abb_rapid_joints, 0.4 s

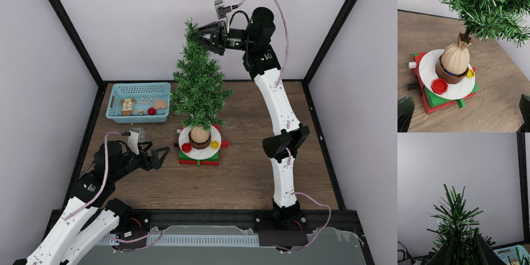R joints 20 126 151 -8 -67 28, 421 12 538, 4 99 12, 97 -1 -23, 19. L joints -29 31 40 -30 14 -25, 196 148 267, 67 -65 -36, -48 -75 46, 94. Camera -168 -8 952, 52 2 -85, 0 -100 -2
T_ROB_R: MoveAbsJ [20.1,125.7,151.2,-8.5,-66.5,28.3], vmax, fine, tool0;
T_ROB_R: g_MoveTo 19.1;
T_ROB_L: MoveAbsJ [-29.4,31.2,40.0,-30.0,14.2,-24.7], vmax, fine, tool0;
T_ROB_L: g_MoveTo 94.0;

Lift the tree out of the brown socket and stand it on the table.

T_ROB_R: MoveAbsJ [19.8,124.4,153.1,-8.8,-64.9,30.4], vmax, fine, tool0;
T_ROB_R: g_MoveTo 0.0;
